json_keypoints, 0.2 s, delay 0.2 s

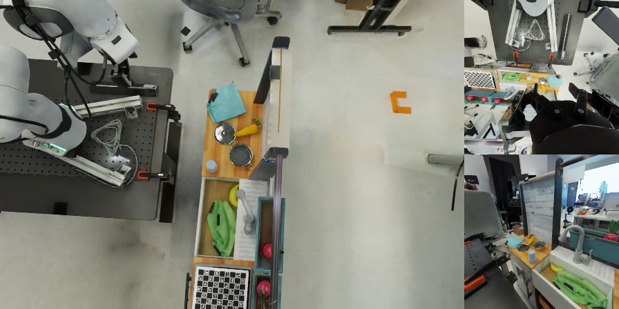R 314 106 536, 5 -1 -100, -12 99 -2, 80. Camera 620 -272 1318, -2 22 -98, 99 10 0
{"arm": {"points": [307.5, 107.0, 655.5, 320.0, 56.0, 536.5, 307.9, 155.4, 534.8]}}

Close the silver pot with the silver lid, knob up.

{"arm": {"points": [341.8, 106.6, 597.8, 350.0, 61.0, 478.1, 345.5, 151.8, 477.7]}}
